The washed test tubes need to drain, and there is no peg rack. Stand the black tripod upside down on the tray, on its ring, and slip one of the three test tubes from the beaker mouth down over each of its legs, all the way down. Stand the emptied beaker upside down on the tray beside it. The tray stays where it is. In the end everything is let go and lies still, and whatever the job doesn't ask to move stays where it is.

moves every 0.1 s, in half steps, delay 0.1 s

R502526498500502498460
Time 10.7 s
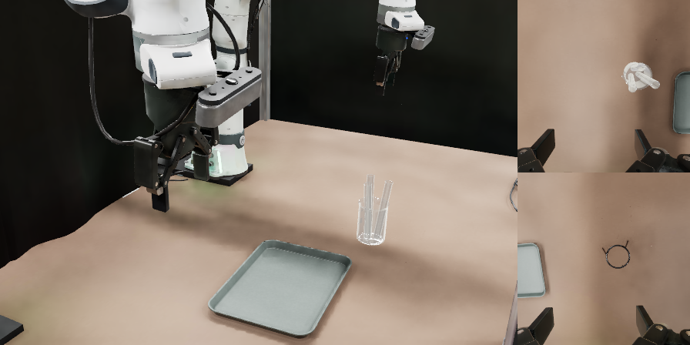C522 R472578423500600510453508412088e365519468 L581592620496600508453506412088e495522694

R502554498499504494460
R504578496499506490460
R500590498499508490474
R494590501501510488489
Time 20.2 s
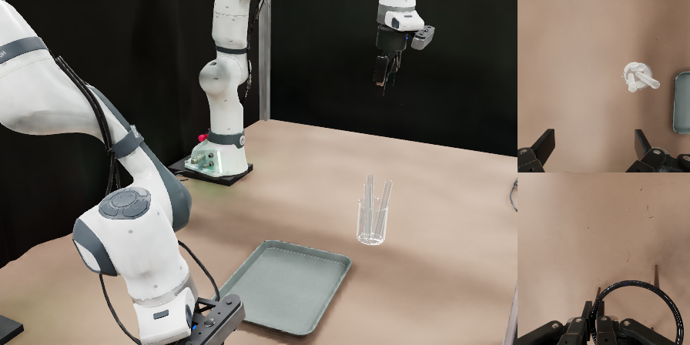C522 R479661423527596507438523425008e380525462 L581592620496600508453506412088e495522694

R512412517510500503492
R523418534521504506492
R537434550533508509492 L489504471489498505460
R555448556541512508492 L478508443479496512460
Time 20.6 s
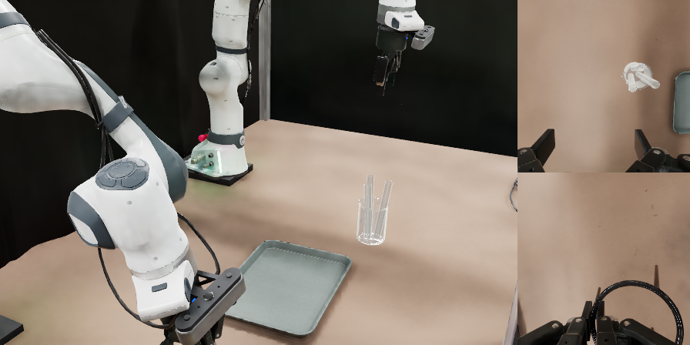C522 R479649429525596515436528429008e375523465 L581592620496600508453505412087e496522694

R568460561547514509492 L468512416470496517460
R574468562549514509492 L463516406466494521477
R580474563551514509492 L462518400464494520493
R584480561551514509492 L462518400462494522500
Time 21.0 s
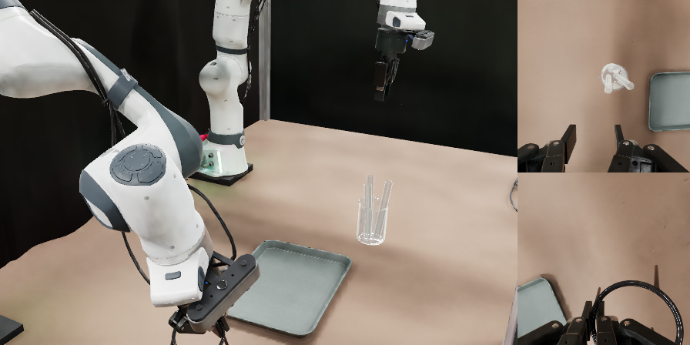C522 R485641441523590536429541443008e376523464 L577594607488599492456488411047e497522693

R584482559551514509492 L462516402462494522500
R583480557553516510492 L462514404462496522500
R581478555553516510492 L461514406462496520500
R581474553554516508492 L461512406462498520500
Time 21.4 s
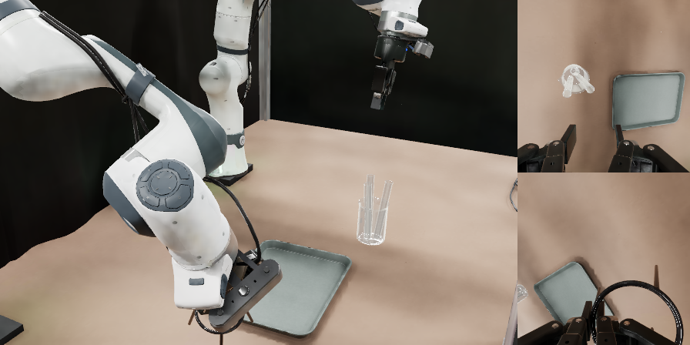C522 R493637453523579556423550461008e382526461 L571596593478594474462467414047e499523692

R581474553554516508492 L463512406462498520500
R579472554554516508492 L463512408462496520500
R579472556553514510492 L465512408462496520500
R579470556555514510492 L465512408462496520500
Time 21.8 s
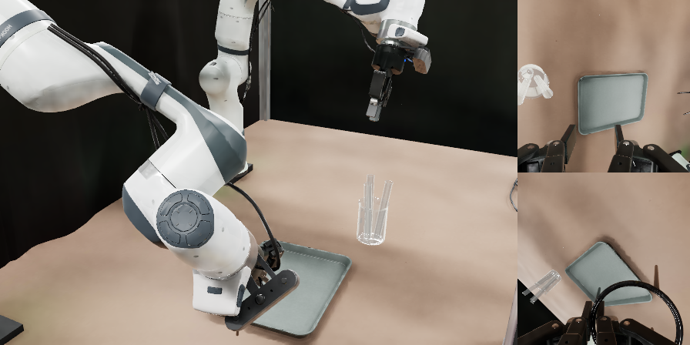C522 R501632464526564573418554481008e388530458 L566598578470585457469448420047e501525691

R579470556556516508492 L465512408462496520500
R579470554556516508492 L465510406460496520500
R575470552556516508492 L465510406460496518500
R575468552556516508492 L465510408462496518500
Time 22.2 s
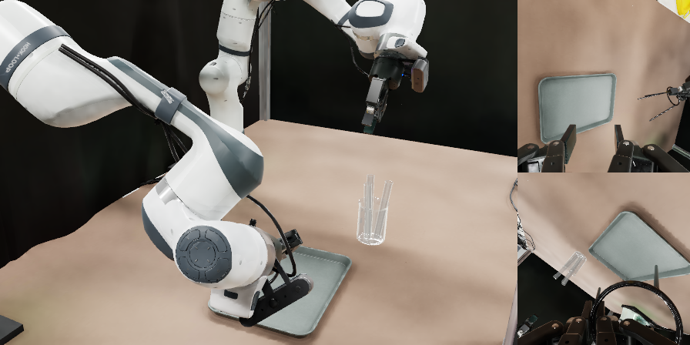C522 R509627475530544585415552503008e393535455 L560600564463572441477432431047e504527689

R575466552556516508492 L467510408462496518500
R575464552557516508492 L467508408462494520500
R573464552557516508492 L469508406460494520500
R573464552557516508492 L469508406460494520500
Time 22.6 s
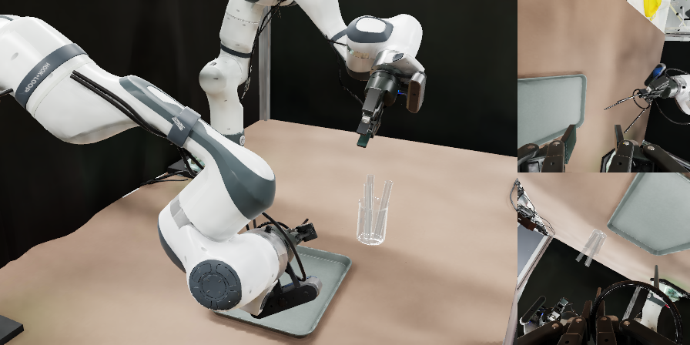C522 R517622486536523590414545523008e397539453 L554602551458556429486418444047e509530686

R573464550558516506492 L469508406460494520500
R573462550558516506492 L469506406462494520500
R574460548558516506492 L472504403462494518500
R574460544558516506492 L474502401462494518500
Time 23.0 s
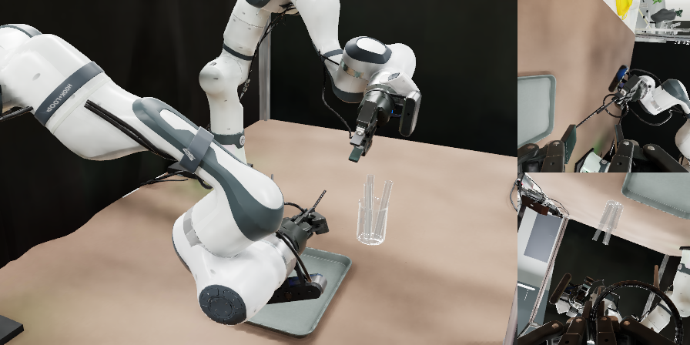C522 R525617498543501590415533541008e402543453 L548605538455539419496409459047e514535682

R560470522544510504492 L488496424471494513500
R544480501528506501492 L489500431481496508500
R534486481516504500492 L490498437488496503500
R529484473512504497492 L488494436492496501500
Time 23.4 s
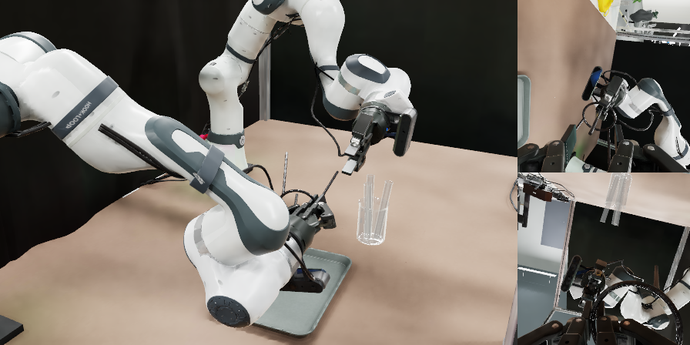C522 R529615504547490588416524548008e404546452 L545607529454529416501406467047e519540678

R525484474510504497492 L486494440492496501500
R525486476510502497492 L487496446492496501500
R520492482508502497492 L493496455494496501500
R515498488506502499492 L498496462494496501500
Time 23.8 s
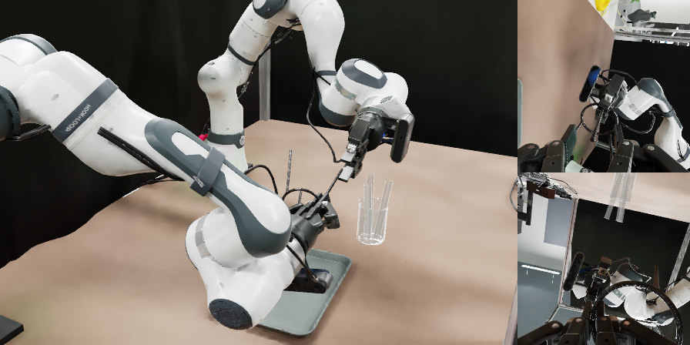C522 R531613501548487587416523550008e405547451 L542608523455528415501405468047e520543674

R508502497 L501492470494496501500
R502502502 L501494472494498501500
R499500506 L499494474494498501500
R498498504 L499496472
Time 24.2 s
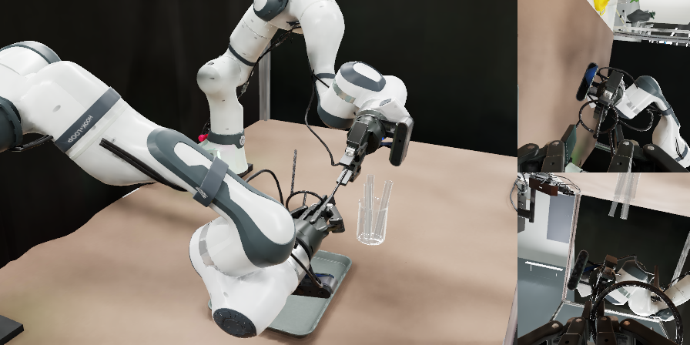C522 R533613500548484586417522550008e406549449 L541608520455528415501405468047e520544673

R498496502 L497496472
L498496476
L502494480
L504494484
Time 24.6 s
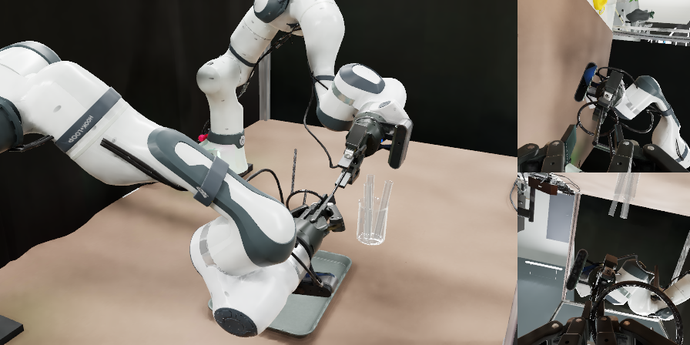C522 R533613500548484586417522550008e406549449 L540609518455527415502405469047e520545672

L505492486
L505492486496496500460
L505494486496496500460
R496500502 L503494488496498500460
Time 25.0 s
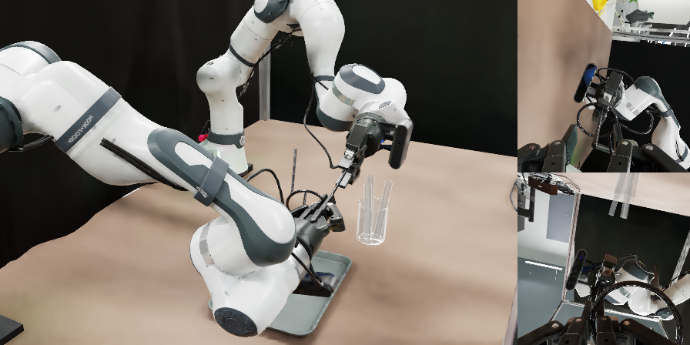C522 R533613500548484586417523550008e406549449 L540609518455527415501405469028e521546671

R496502502 L501494490496498502472
R496504502 L501496494498500502488
R496504504 L500498496498500502494
R496504504 L500498498500500500494
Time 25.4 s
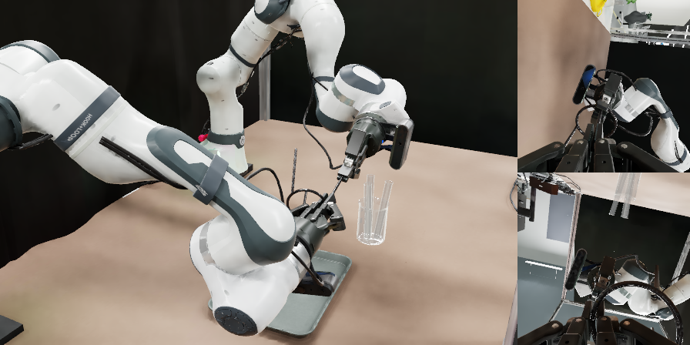C522 R533612500548484586417523551008e406549449 L540608517456526414502405470007e521546671

R495504506 L500496500500500500494
R495504506
R495504506
R497504506
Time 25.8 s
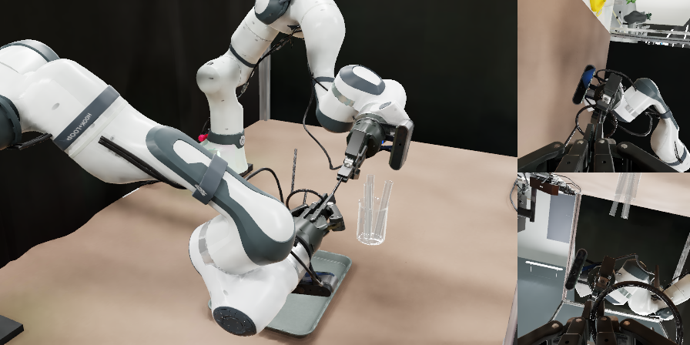C522 R533612500548485586417523551008e406549449 L540608517455526414502405470007e521547671

R497504506
R497504506
R497504506
R497504506
R497504506
R497504506
R497504506
R497504506
R499504506
R499504506500498500536
